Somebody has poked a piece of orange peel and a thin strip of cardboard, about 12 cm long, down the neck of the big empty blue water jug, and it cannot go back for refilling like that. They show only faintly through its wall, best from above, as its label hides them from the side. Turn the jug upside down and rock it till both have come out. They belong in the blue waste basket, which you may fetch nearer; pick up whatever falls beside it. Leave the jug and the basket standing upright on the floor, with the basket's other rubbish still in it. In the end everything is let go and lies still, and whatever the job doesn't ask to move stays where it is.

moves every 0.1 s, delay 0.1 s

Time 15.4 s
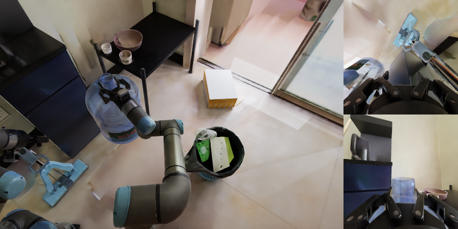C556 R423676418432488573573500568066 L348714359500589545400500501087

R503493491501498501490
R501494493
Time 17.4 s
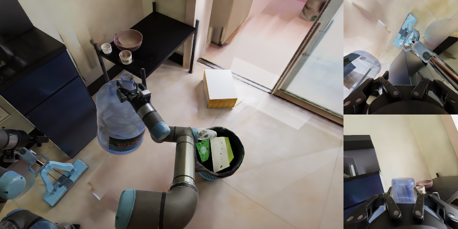C556 R447676418442487581574533558066 L348714359500589545400500501087

R558509504487508520490
R562510502486509522490
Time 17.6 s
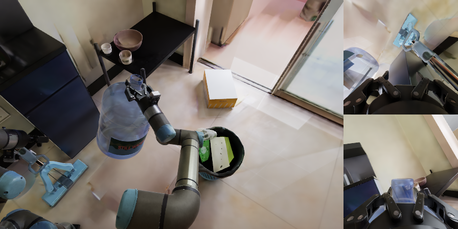C556 R457677419448487584572547551065 L348714359500589545400500501087

R564511500486509524490
R565511497486509525490
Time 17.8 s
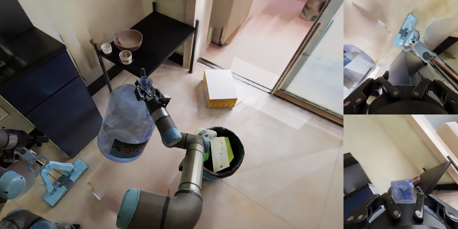C556 R469679419455488588567561543065 L348714359500589545400500501087

R566512495488509526490
R566512492489510528490
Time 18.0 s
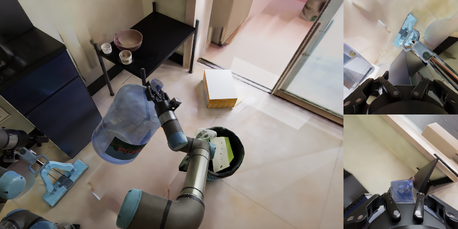C556 R481681418462488592558575533065 L348714359500589545400500501087

R565513489490510529490
R565513486490511530490
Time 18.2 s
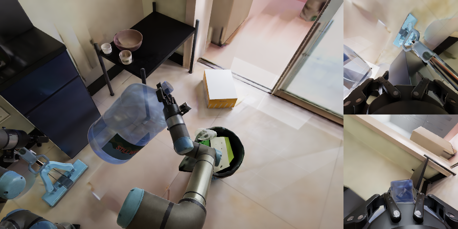C556 R493683416470488595545586525065 L348714359500589545400500501087

R565513484491511530490
R563514481493511531490
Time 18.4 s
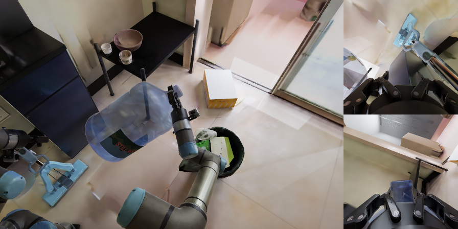C556 R505686413479489597529594517066 L348714359500589545400500501087

R561514479495511531490
R558514476496510532490
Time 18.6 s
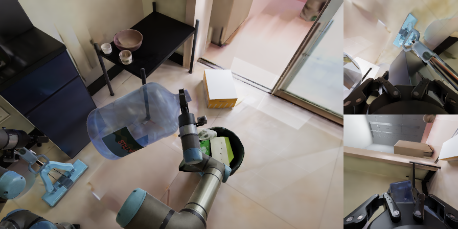C556 R516688409488489599511599512067 L348714359500589545400500501087

R556514475497510531490
R553514473499510531490
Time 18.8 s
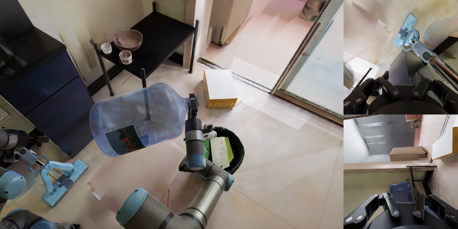C556 R527691405497490599491599510068 L348714359500589545400500501087

R550514473500511530490
R547514471501511530490
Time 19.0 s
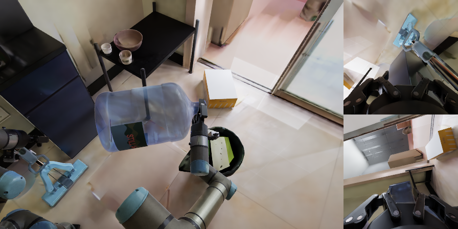C556 R536693399505490599473596511069 L348714359500589545400500501087

R543514471502510528490
R540513471504509527490
